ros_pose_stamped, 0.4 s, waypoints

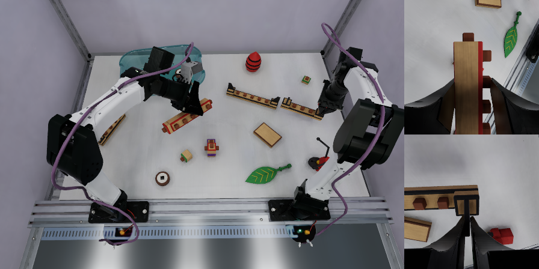R 335 -426 115, 25 -14 -96, -43 -90 2, 6. L 296 34 194, 12 -77 -62, -70 -51 50, 43. Camera -165 17 872, 48 0 -88, -1 -100 -1
right_pose: {position: {x: 0.3351, y: -0.4258, z: 0.1146}, orientation: {x: 0.965, y: -0.219, z: 0.139, w: 0.043}}
right_gripper: {position: 0.0056}
left_pose: {position: {x: 0.2965, y: 0.0341, z: 0.1935}, orientation: {x: 0.843, y: -0.317, z: 0.216, w: 0.379}}
left_gripper: {position: 0.0429}

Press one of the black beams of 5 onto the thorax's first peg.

right_pose: {position: {x: 0.3528, y: -0.3784, z: 0.1524}, orientation: {x: 0.981, y: -0.035, z: 0.189, w: 0.014}}
right_gripper: {position: 0.0000}
left_gripper: {position: 0.0292}
